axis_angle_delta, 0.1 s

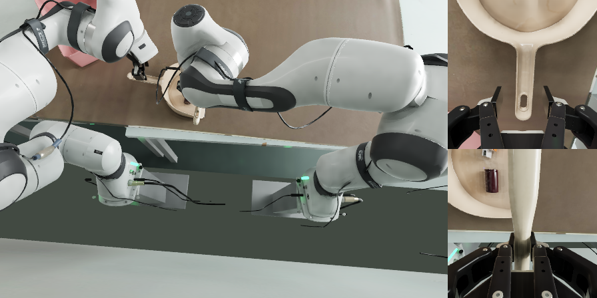R 205 77 157, -6 1 -100, 0 -100 -1, 21. L 315 293 124, 0 8 -100, -100 -3 0, 54. Camera -163 -24 926, 25 1 -97, 8 -100 1

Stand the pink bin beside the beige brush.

right position: 0.6 -5.3 0.8; rotation: -0.24 -0.96 0.15 3.4; gripper: 0.0
left position: 1.2 2.8 2.9; rotation: -0.06 0.00 1.00 8.5; gripper: 5.4
